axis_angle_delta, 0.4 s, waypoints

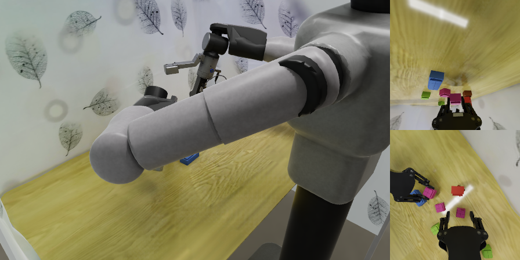R 528 -59 73, 9 33 -94, 85 -52 -11, 58. L 472 55 54, 32 -56 -76, 87 50 0, 31. Camera -182 620 632, 60 -59 -54, -70 -71 0

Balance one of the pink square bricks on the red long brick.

right position: -0.1 -0.7 -0.2; rotation: -0.84 -0.12 -0.52 6.2; gripper: 5.8
left position: 0.0 0.0 0.0; rotation: -0.94 -0.33 0.05 0.1; gripper: 2.6
